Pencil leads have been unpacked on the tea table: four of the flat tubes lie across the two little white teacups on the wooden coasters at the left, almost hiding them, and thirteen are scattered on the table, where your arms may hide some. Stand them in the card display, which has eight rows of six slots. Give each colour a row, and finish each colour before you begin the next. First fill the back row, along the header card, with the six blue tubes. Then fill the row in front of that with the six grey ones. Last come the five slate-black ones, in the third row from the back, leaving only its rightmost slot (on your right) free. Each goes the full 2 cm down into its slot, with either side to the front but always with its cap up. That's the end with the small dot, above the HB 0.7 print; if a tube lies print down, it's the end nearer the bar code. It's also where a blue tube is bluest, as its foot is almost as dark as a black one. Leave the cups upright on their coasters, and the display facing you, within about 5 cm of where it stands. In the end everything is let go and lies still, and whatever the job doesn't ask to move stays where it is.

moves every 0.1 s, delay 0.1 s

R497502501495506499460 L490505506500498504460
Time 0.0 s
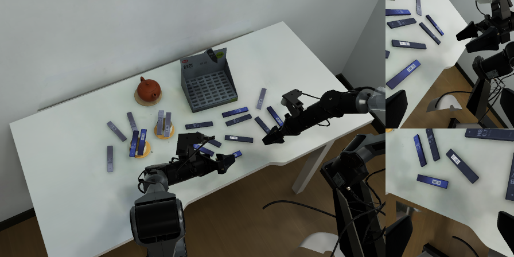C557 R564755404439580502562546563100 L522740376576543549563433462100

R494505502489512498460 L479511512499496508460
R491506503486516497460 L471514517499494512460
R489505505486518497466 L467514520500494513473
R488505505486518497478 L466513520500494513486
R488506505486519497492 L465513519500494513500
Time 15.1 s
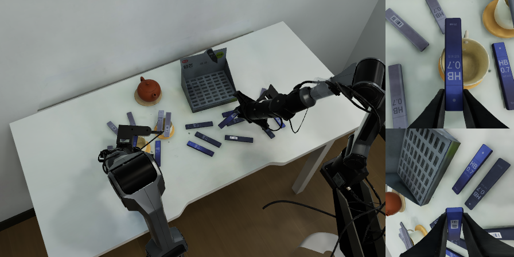C557 R539761433454575548566565462017 L452770397504583556600501493018

R473470530524495495490
R473472529524495494490
R473475527524496493490
R472476526524495492490
R471476526524495492490
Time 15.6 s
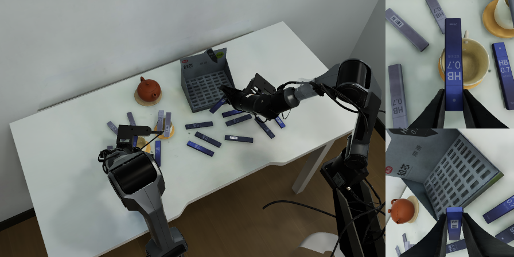C557 R530755445458562566575564487017 L452770397504583556600501493018

R471475525524495491490
R471473525524496491490
R472472524524496491490
R472471523524496491490
R472471522524496492490
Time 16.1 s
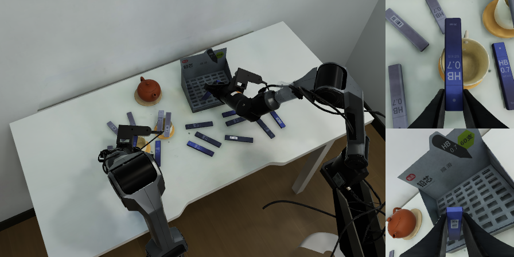C557 R520751455463547580585551509017 L452770397504583556600501493018

R472471521524496491490
R472472519524496491490
R473475517525497491490
R473477515525497491490
R473484514518497495490
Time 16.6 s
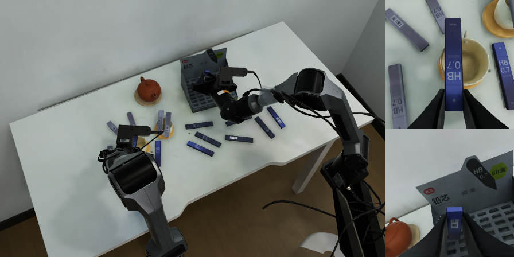C557 R511747463465527590592530526017 L452770397504583556600501493018

R472489513511498498490
R475493513506499502490
R479494512504499503490
R485492509503499503490
R489492509502499503490
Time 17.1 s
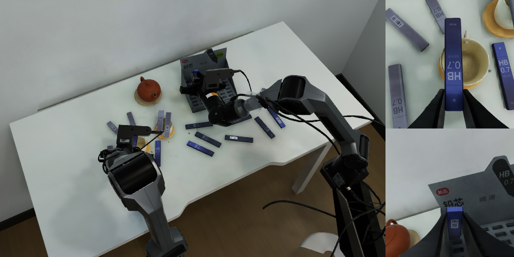C557 R503751467465519592592522531017 L452770397504583556600501493018

R491491508502499503490
R491492508502499503490
R492491507502498503490
R492491506501498503490
R492491505501498504490
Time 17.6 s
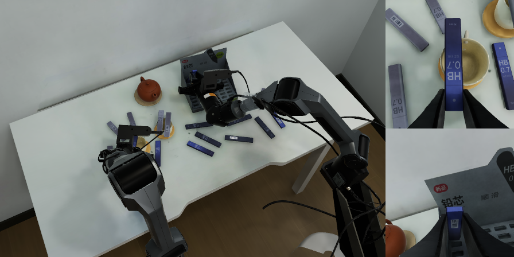C557 R502754469465518592593521531017 L452770397504583556600501493018

R491492505501499504490
R492492504501499504490
R492489503501499504490
R494486503501498504490
R494486503501498504490
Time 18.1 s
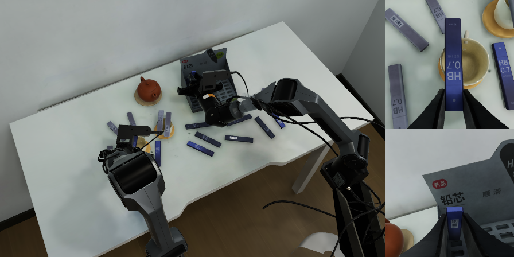C557 R501756470465519592593520531017 L452770397504583556600501493018

R494486502501499504490
R494486502501499504490
R494486501501499504490
R495487501501499504490
R496489501501499503490
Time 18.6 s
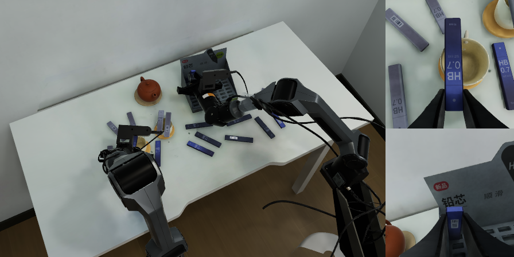C557 R500755470465518592592522531017 L452770397504583556600501493018

R497491501
R498492501
R499494500
R500496500
hold
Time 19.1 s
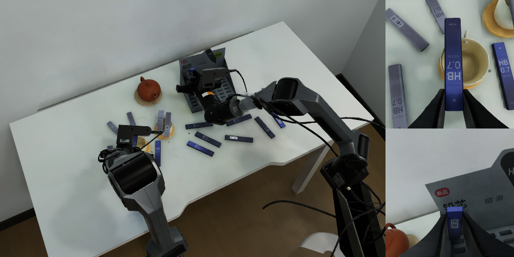C557 R499753471464516592592524532017 L452770397504583556600501493018

hold
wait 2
R499505503
R498510506500501500490
R498513506
R499517504499501498490
